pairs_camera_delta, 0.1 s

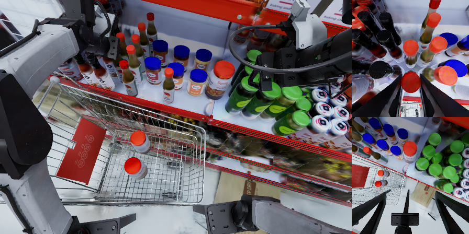R 216 -86 366, -13 2 99, 99 -10 13, 98. L -222 -245 594, 10 -25 96, 98 22 -4, 33. Camera 583, 6 -46 -88

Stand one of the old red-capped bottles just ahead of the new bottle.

R: position x=+0 y=+0 z=+0 | L: position x=+2 y=+5 z=+4 rotation rx=-0.5 ry=+0.7 rz=+0.3 grip=-33
